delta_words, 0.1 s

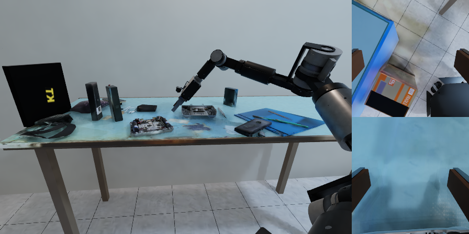R -3 251 773, -61 79 6, 11 1 99, 62. L -619 73 76, -17 95 26, 83 -1 56, 74. Base. Head -36 22. Camera 291, 0 37 93, 100 0 0

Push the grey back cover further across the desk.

R right 1 up 11 away 5 tipnear 1 cw 3 open 1 L right 0 B500500500 E501500
